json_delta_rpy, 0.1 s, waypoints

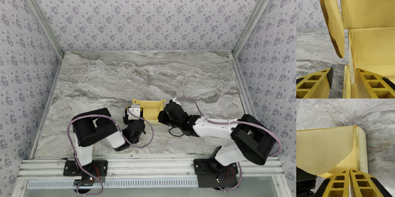R 245 -58 55, 55 45 -70, -7 -81 -58, 0. L 284 80 72, 98 -1 -17, -1 -100 -3, 33. Camera -186 15 942, 52 -1 -86, -1 -100 0

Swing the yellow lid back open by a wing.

{"right": {"position": {"x": -1.2, "y": -1.6, "z": -2.0}, "rotation": {"roll": -1.2, "pitch": 0.8, "yaw": 0.4}}, "left": {"position": {"x": 6.2, "y": -10.1, "z": 8.0}, "rotation": {"roll": -1.8, "pitch": -0.7, "yaw": -1.2}, "grip": 0.25}}
